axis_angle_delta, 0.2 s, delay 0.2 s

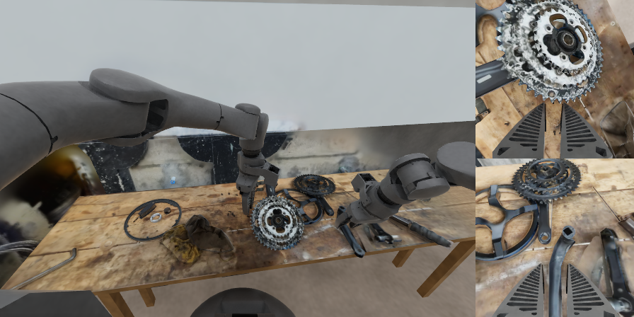R 238 -358 23, 40 1 -92, 3 -100 0, 44. L 295 -15 46, 1 2 -100, -92 39 -1, 29. Base. Camera -233 22 571, 86 0 -50, 0 -100 0

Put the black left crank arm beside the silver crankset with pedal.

right position: 0.0 0.0 0.0; rotation: -0.15 0.68 0.71 0.6; gripper: 0.0
left position: 0.0 -0.5 -0.6; rotation: -0.03 0.32 -0.95 0.4; gripper: 2.0
